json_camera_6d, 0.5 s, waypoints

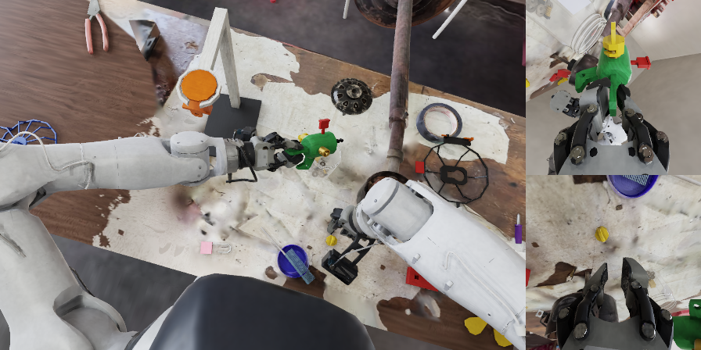R 184 128 717, -17 30 94, -81 -58 4, 20. L 82 -59 693, 95 -11 28, 5 -87 -50, 9. Camera 833, 0 -27 -96
{"right": {"position": [0.184, 0.128, 0.717], "rotation": [-0.555, 0.758, -0.341, -0.814, -0.579, 0.037], "gripper": 0.020}, "left": {"position": [0.082, -0.059, 0.693], "rotation": [-0.298, -0.487, 0.821, 0.050, -0.867, -0.496], "gripper": 0.009}}

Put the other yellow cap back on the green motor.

{"right": {"position": [0.188, 0.163, 0.752], "rotation": [-0.258, 0.928, -0.268, -0.966, -0.249, 0.070], "gripper": 0.020}, "left": {"position": [0.082, -0.059, 0.693], "rotation": [-0.297, -0.488, 0.821, 0.049, -0.866, -0.497], "gripper": 0.000}}
